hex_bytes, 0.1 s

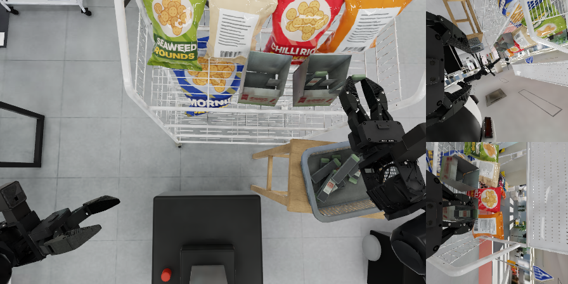R 342 519 197, -1 32 95, 100 0 2, 28. L -182 512 -86, 94 -16 31, -3 -92 -39, 94. Camera 697, 3 99 11, 100 -3 0

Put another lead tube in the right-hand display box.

7F27FF874800800800D0C800800800800800800000
